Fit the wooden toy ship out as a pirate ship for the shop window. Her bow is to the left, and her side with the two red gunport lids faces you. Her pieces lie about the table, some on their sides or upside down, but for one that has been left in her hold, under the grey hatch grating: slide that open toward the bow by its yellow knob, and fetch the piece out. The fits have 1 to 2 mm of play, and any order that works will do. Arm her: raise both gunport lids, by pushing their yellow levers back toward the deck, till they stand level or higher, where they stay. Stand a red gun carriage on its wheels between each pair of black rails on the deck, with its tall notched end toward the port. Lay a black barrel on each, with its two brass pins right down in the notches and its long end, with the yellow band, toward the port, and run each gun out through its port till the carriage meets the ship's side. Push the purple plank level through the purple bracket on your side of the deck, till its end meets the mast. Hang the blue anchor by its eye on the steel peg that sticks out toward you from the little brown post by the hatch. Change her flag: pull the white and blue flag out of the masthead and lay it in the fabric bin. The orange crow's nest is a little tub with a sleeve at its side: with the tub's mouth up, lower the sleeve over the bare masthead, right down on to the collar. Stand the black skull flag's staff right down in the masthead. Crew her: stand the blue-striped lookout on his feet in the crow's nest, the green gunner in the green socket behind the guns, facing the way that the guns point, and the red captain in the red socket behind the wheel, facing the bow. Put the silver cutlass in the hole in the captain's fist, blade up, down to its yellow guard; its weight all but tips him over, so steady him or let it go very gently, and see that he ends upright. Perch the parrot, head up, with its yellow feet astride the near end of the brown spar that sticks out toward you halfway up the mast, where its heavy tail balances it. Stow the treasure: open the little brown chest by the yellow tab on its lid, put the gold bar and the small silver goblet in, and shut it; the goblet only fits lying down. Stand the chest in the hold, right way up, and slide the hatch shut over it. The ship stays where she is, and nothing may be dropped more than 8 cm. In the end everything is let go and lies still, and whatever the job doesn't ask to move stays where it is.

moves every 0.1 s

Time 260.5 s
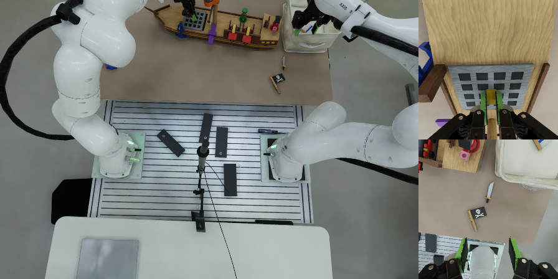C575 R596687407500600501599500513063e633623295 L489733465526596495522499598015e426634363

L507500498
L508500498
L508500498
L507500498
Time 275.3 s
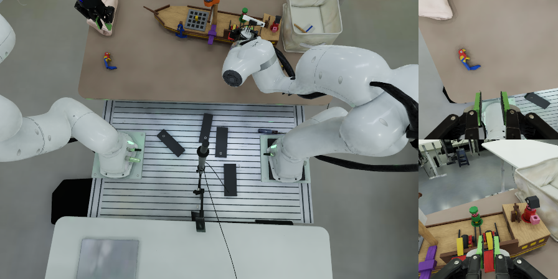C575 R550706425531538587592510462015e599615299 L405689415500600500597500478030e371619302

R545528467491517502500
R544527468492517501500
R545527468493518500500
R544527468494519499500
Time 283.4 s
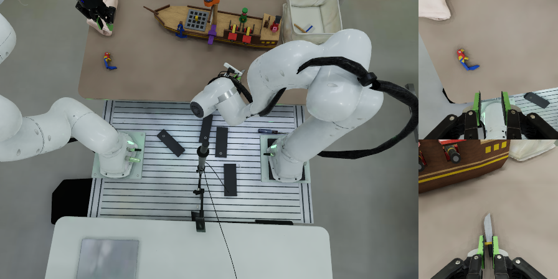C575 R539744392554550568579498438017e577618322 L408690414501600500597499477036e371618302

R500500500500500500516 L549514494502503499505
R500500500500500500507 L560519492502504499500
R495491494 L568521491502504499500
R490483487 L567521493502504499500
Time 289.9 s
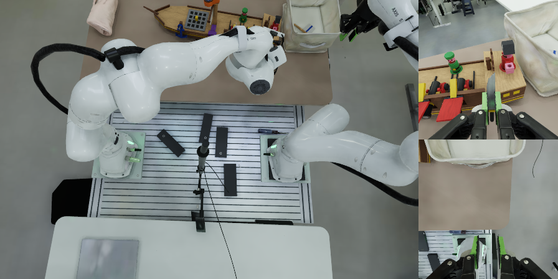C575 R630680396500600501600500495029e639632280 L566715425522537590596510473011e452640330

L521478524525497490490
L522477523525499490490
L522478523524499490490
L519482520520500491490
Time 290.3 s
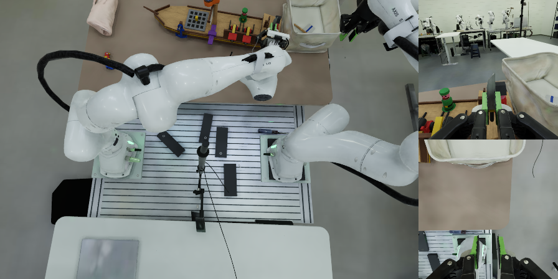C575 R630680396500600501600500495029e639632280 L575706434522501598597504478011e462652327

L516484517517500492490
L511494512512500494490
L508503508508500496490
L504515504503500499490
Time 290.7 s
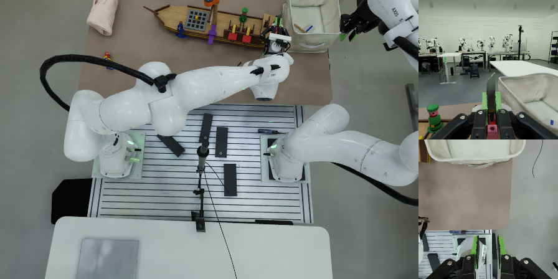C575 R630680396500600501600500495029e639632280 L579704438521484596598500478011e467662328

L501517502
L500510501
L500503501
hold
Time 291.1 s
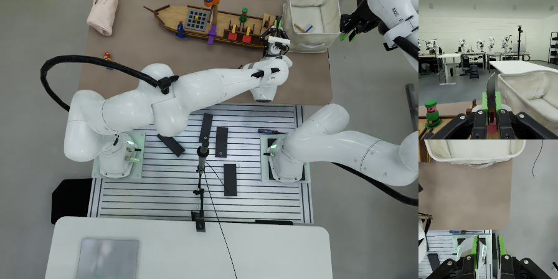C575 R630680396500600501600500495029e639632280 L579707438522483596598500478011e468665328

L499501502
L499502501
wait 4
L501500502499500500490
L501500503497500501490
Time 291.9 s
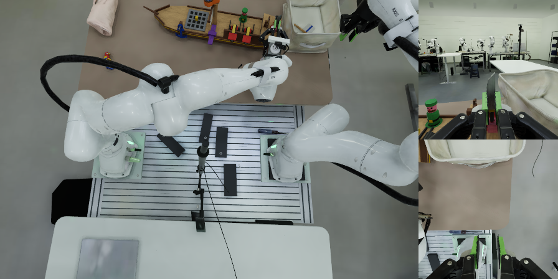C575 R630680396500600501600500495029e639632280 L579708438521484596598500478011e468665328

L501501503
L501502501
L501504499
L501504499
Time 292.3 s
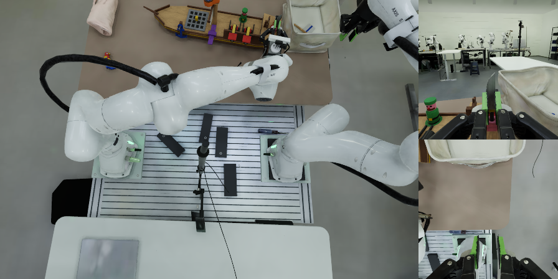C575 R630680396500600501600500495029e639632280 L579709439522487597598501478011e468664329

L500503500
L500503500
L500504501
L500503501
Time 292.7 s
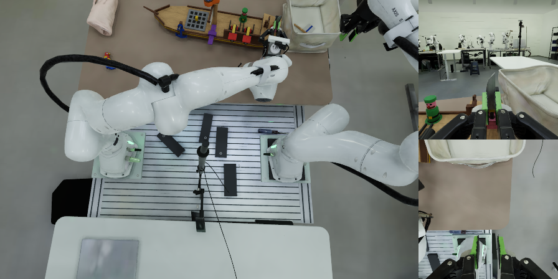C575 R630680396500600501600500495029e639632280 L579710439522487597598501478011e468665329

L501504500
L501505500
L501507500
L500507500
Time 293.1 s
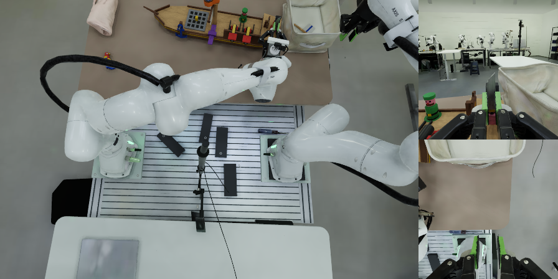C575 R630680396500600501600500495029e639632280 L579712439522486597598501478011e469666329

L500504500
hold
hold
hold
L500501500500500500540
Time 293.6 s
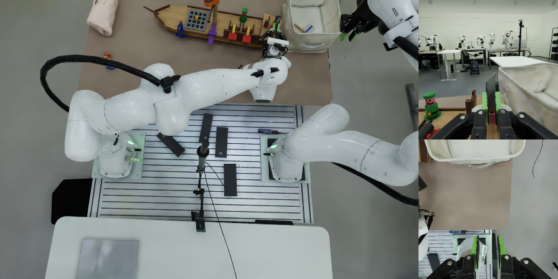C575 R630680396500600501600500495029e639632280 L579713439521486597598501478012e469667329

L500501500500500500540
L500501500500500500540
L500498500500500500532
L500497500500500500523
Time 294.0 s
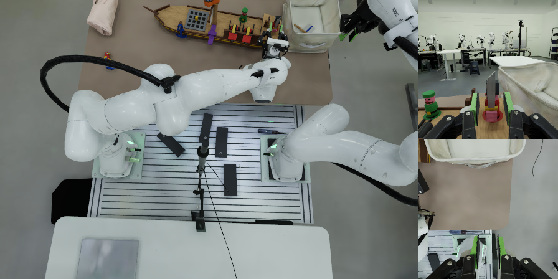C575 R630680396500600501600500495029e639632280 L579713439522486597598500478039e469667329

L500499500500500500515
L498498493500500500506
L497496487
L495493480
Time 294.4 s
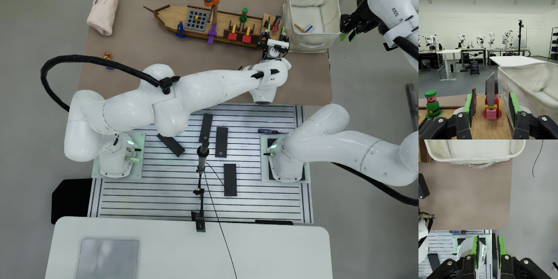C575 R630680396500600501600500495029e639632280 L579712436522486597598501478054e468665327

L494493478
L485496481498500500500
L478497483496501499500
L456500490489501498500
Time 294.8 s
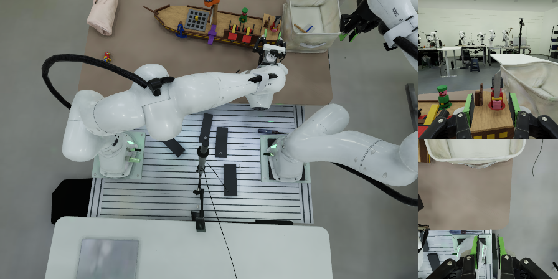C575 R630680396500600501600500495029e639632280 L574711429521489597598499478054e466657323

L440503495483502497500
L427506498479501497500
L427505497480501497500
L429507495481500497500
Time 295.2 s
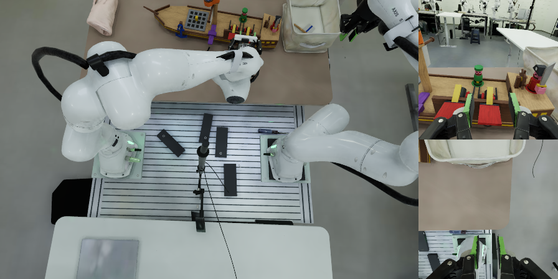C575 R630680396500600501600500495029e639632280 L547713428522515596597489479054e446633324

L429508496480500496500
L429506496480500496500
L429505497480500497500
L429506496480499498500
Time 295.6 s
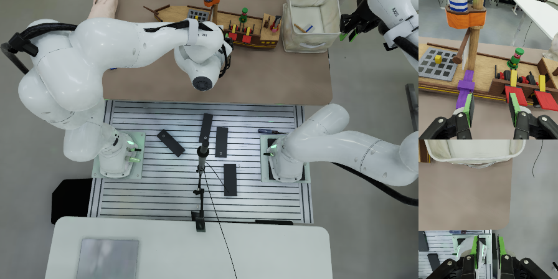C575 R630680396500600501600500495029e639632280 L514716427523544587597478486054e416618330

L430507495480498498500
L430506495480497498500
L429507494479497498500
L430506495479497498500
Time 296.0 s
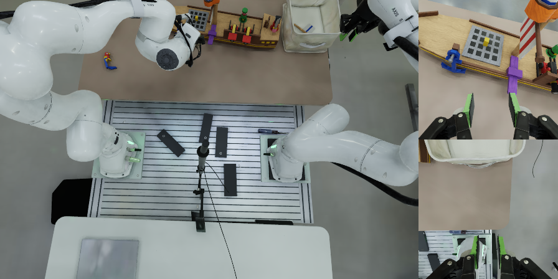C575 R630680396500600501600500495029e639632280 L485719426520566572596472499054e387615332

L429506495479497498500
L430507494480497499500
L431507493479497500500e436519481
L430506493479496500500e439524479
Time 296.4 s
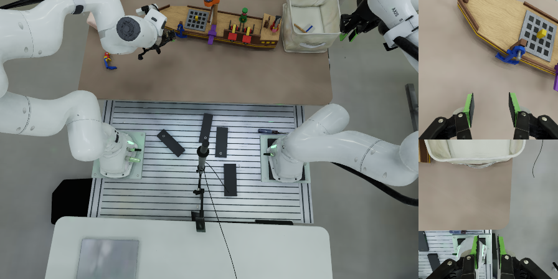C575 R630680396500600501600500495029e639632280 L459722425518582554595472511054e363620328

L431505493479496500500
L431506493480496500500
L432506494480496500500
L432505496480496501500
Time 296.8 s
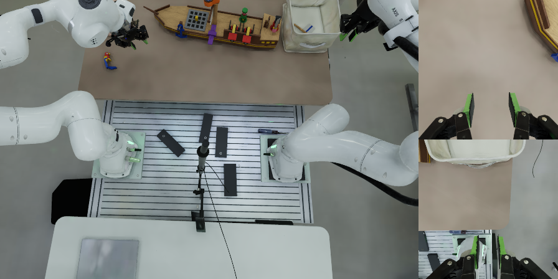C575 R630680396500600501600500495029e639632280 L425725422514596525594479528054e342632319

L432504496480495501500e493506486
L432504496480495502500e504497491
L431504496481495503500
L439504497482496503500
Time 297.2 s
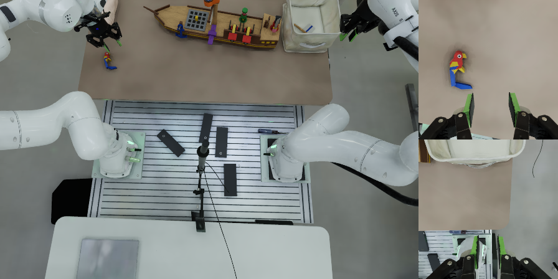C575 R630680396500600501600500495029e639632280 L396727420510599498591491540054e341632316

L447504498484496502500
L464511499489497502500e513489514
L477518499493499501500e513490513
L494522498497500501500
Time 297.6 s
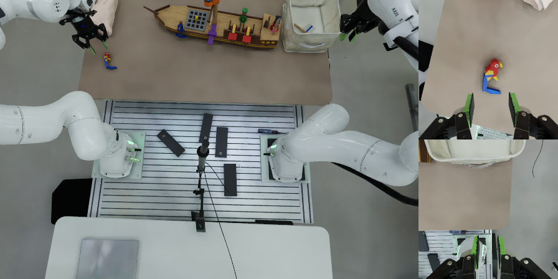C575 R630680396500600501600500495029e639632280 L382732419508598484590499544054e344630321

L500521499
L502513500
L500506500
hold
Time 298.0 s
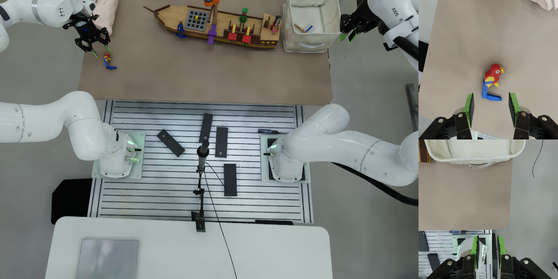C575 R630680396500600501600500495029e639632280 L382736419509598484590499544054e345630322

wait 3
L499504502499501502500
L499508505499501503500
L500511504
L500511502
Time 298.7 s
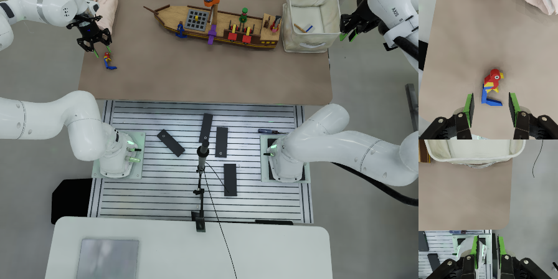C575 R630680396500600501600500495029e639632280 L382738420505598483590503543054e347628326

L499515498
L500519498
L502519498
L501516499
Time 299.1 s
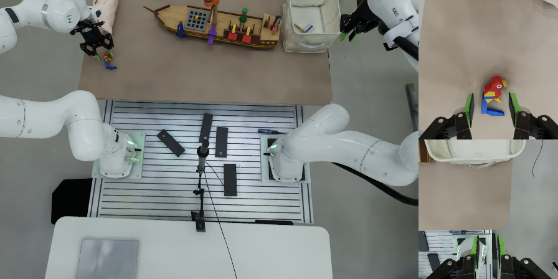C575 R630680396500600501600500495029e639632280 L382745419506598483590502543054e347629328

L500511500
L500508500e505497504
L500504500e505497502
L501502500
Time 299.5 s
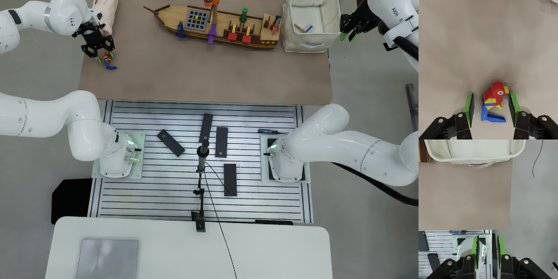C575 R630680396500600501600500495029e639632280 L382748419505598483590503543054e348628329

hold
hold
hold
L501501500500500500460
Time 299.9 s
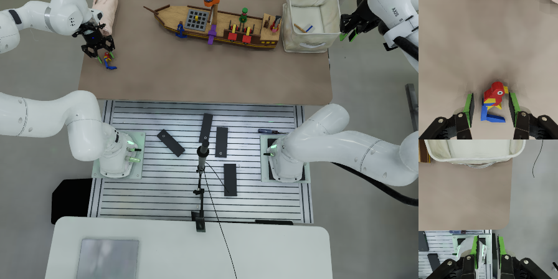C575 R630680396500600501600500495029e639632280 L382748419505598483590503543052e348628329

L500501500500500500460
L500501500500500500460
L500500500500500500460
L500500500500500500469
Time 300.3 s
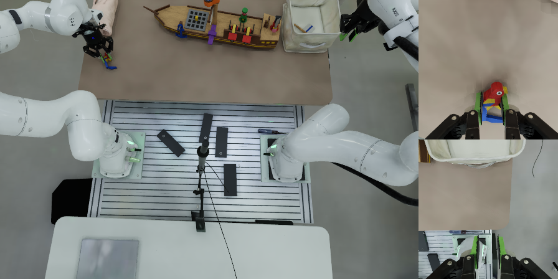C575 R630680396500600501600500495029e639632280 L382748419505598483590502543029e348628329

L500500500500500500472
L501489500500500500472
L502478500501500500472
L514473501505502499490
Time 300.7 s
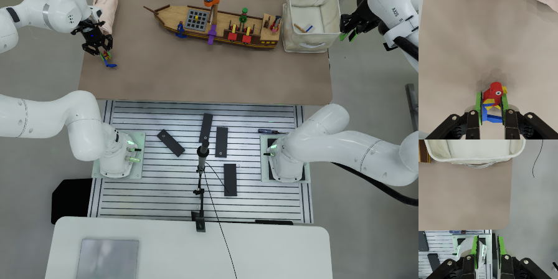C575 R630680396500600501600500495029e639632280 L384743420505599485591502542028e348628326

L525478501510504498490
L547482501517507497490
L559480502523508497490
L566478503526508497490e503499472
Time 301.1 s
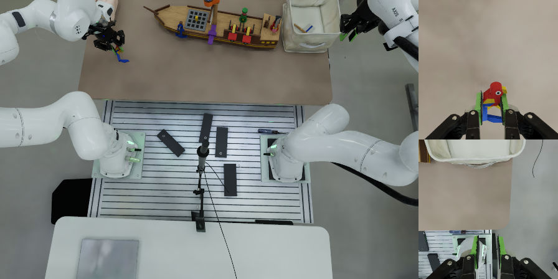C575 R630680396500600501600500495029e639632280 L401735422509599506594489532028e345630318

L563480503525508498490e512493479
L562480505525508500490
L563479505525508501490
L564478506526507501490
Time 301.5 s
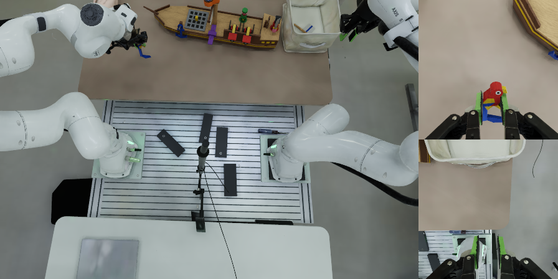C575 R630680396500600501600500495029e639632280 L429726423515590540597478513028e351626313

L562479507526506502490
L563479507526506503490
L564477508527506503490e565479504
L565474510528505503490e554486507
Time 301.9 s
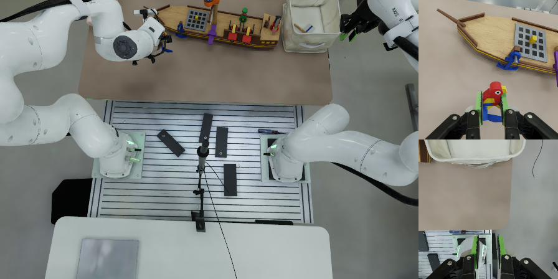C575 R630680396500600501600500495029e639632280 L458717426518569570598481493027e375616315

L568474509529505503490e545491512
L574473508530505504490
L574474507529504504490
L558480509524502504490
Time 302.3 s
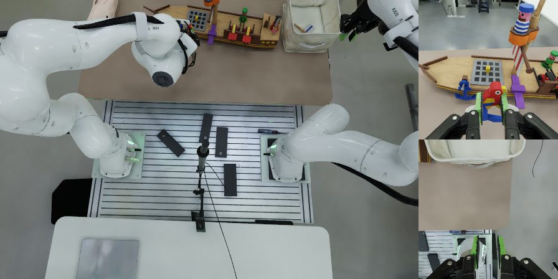C575 R630680396500600501600500495029e639632280 L487707428521537590598493480027e392614321

L553479508522501503490
L540485509516501502490
L529490511511500502490
L513495518505500501490
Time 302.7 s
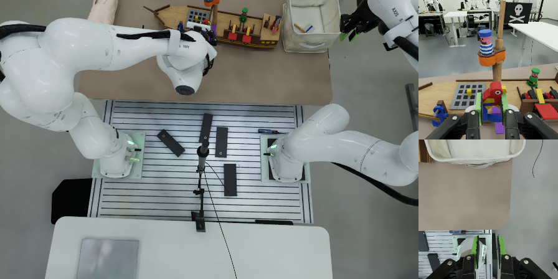C575 R630680396500600501600500495029e639632280 L501703430521520596598500478027e405615327

L507497518
L502499511
L501498505
L502496500
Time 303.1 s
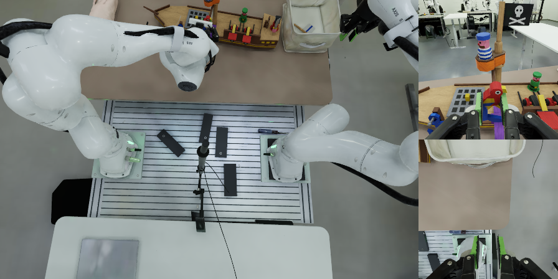C575 R630680396500600501600500495029e639632280 L503703435521519596598501478027e408616329

L501497501
L500497501
L500497501
L500497501
hold
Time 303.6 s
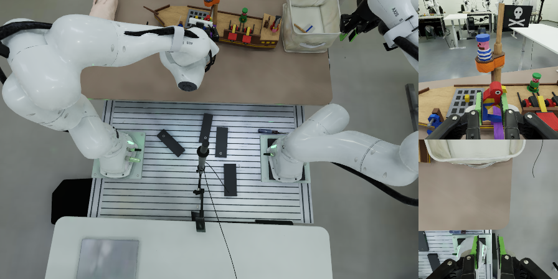C575 R630680396500600501600500495029e639632280 L503702435521518596598500478027e408616329

hold
hold
hold
L500500500500499504490
L500499501501498508490
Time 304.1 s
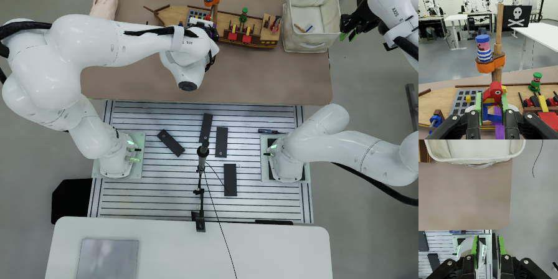C575 R630680396500600501600500495029e639632280 L503702435520518596598504479027e408616329

L502499503501498506490
L504501506
L503503507
L502501508
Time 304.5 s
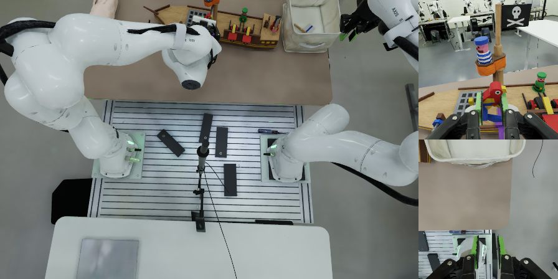C575 R630680396500600501600500495029e639632280 L503701437518518597598508480027e410616330

L502500508
L503501510
L504502512
L504502512
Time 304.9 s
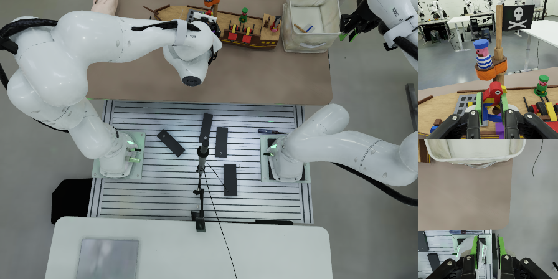C575 R630680396500600501600500495029e639632280 L504701441518518597598508480027e411617331

L503502510
L503503506
L503504504
L503506502
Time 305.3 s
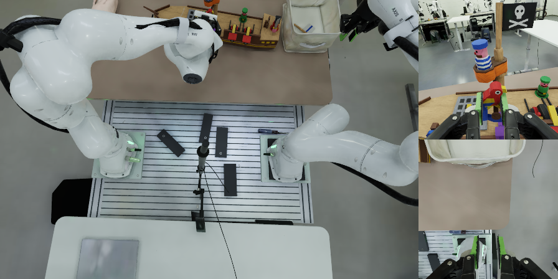C575 R630680396500600501600500495029e639632280 L505702443518518597598508480027e413617333

L503506501
L502507500
L502506500
L501504500
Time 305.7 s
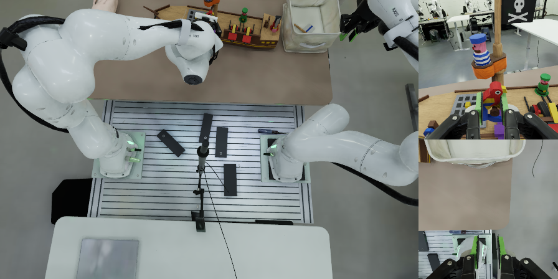C575 R630680396500600501600500495029e639632280 L505705443518518597598508480027e414618334

hold
hold
hold
L501501501500499500533
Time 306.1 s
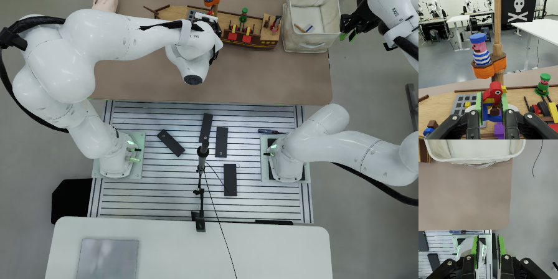C575 R630680396500600501600500495029e639632280 L505705443518518597598508480027e414618334

L501500500500499500533
L501500500500499500533
L500500500500500500524
L500500501499500500516
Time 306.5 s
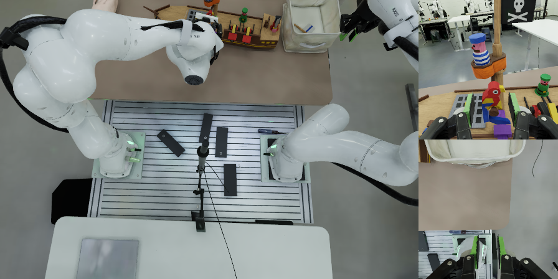C575 R630680396500600501600500495029e639632280 L505705443518518597598508481057e414618334

L500500500499500500507
L499499493
L497498486
L496496479
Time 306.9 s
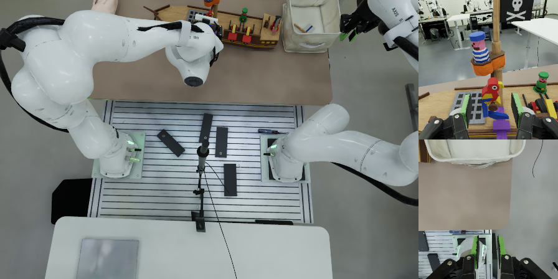C575 R630680396500600501600500495029e639632280 L505705441518519597598508480060e413617333

L495494477
L487494479497500501500
L479495481494500501500
L459493486485500502500
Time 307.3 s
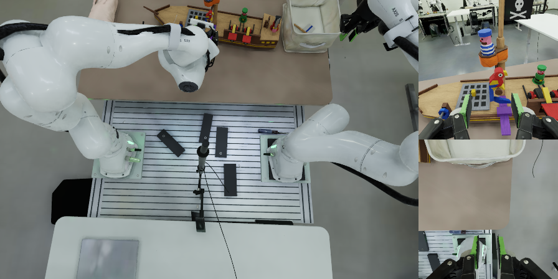C575 R630680396500600501600500495029e639632280 L499703432517525595598508480060e403615326

L445492489478500503500
L434489490474500504500
L438489489476500504500
L463497490484500503500
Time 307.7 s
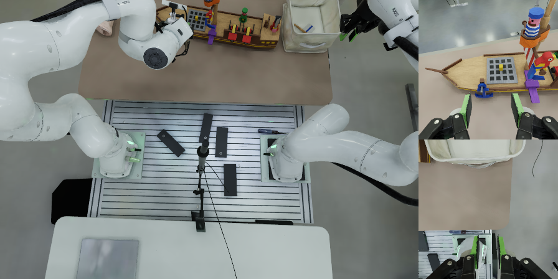C575 R630680396500600501600500495029e639632280 L474699428515555582597506479060e381615314

L468497492486500502500
L477499493489500502500
L456494491482500502500
L443491488477500503500
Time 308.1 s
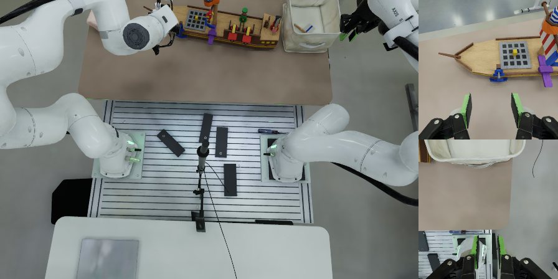C575 R630680396500600501600500495029e639632280 L460697426511571569598505479060e368619309

L432492484471500504500
L432489484471501503500
L437488485473501504500e475515493
L440489488474500504500e494504497
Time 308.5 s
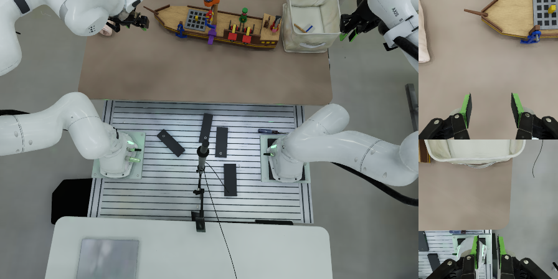C575 R630680396500600501600500495029e639632280 L431694420507593535597502478060e350627306

L439488489474500504500
L445490491477500503500
L453491493480500503500
L470494495487500503500
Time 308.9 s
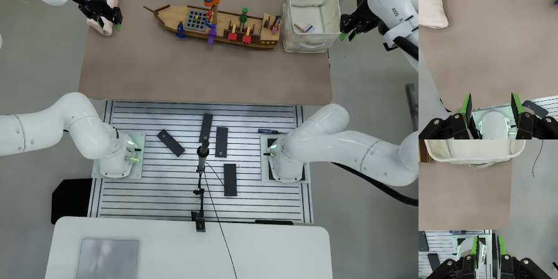C575 R630680396500600501600500495029e639632280 L409690416501600505598500478060e351626308

L480495497491500502500e511492506
L492498499496500500500e508495502
L497499500
hold
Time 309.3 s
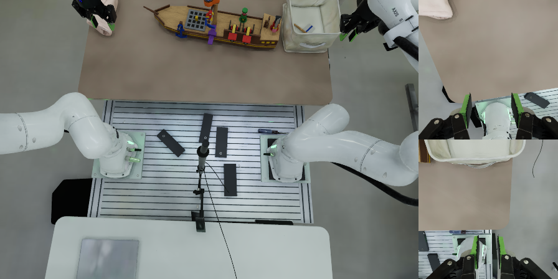C575 R630680396500600501600500495029e639632280 L405689415501600499598499478060e354625309

hold
hold
hold
R490504506500500500524
R479507512500501500524
